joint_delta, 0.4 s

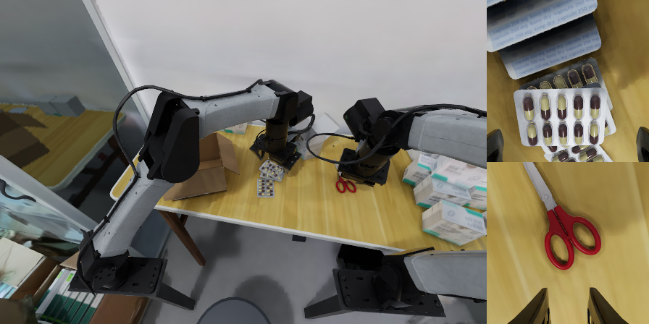R joints 15 75 49 -51 11 37, 251 -278 80, 26 -13 -96, -40 -92 2, 27. L joints -50 141 129 -73 -2 -15, 323 -70 50, 8 -5 -100, -57 -82 0, 92. Camera -86 -9 531, 65 6 -76, 6 -100 -3

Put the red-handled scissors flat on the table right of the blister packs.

R385615611491387119515 L510514477539499501500
